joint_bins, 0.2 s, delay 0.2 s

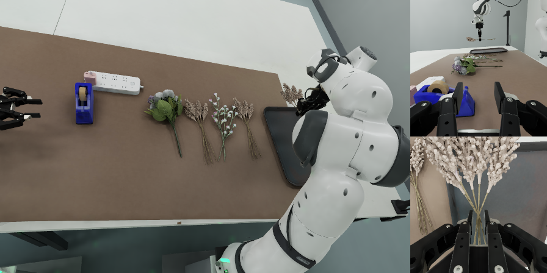R joints 20 19 -54 -105 20 115 -46, 544 -686 141, 1 5 -100, 9 -100 -5, 20. L joints 7 16 10 -137 -79 81 158, 456 293 126, 11 -99 0, -99 -11 -8, 46. Camera -36 -5 851, 49 -27 -82, -8 -96 27

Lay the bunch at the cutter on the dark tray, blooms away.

102 144 141 137 136 134 114 1 128 127 128 127 128 128 128 132
